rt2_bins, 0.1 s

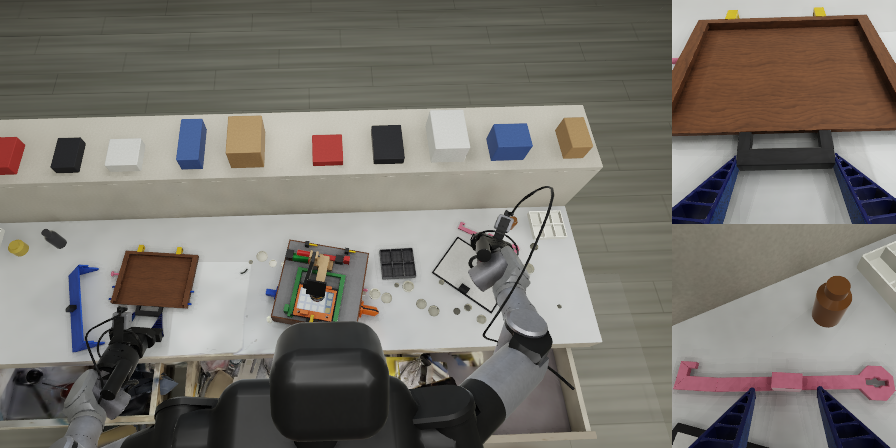R 536 -534 34, 64 -31 -71, -43 -90 0, 50. L 344 498 12, 84 -9 -54, -11 -99 0, 76. Camera -1 -26 1341, 42 -2 -91, -4 -100 1

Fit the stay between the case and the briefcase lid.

0 129 128 127 128 128 128 133 128 128 128 128 128 128 169
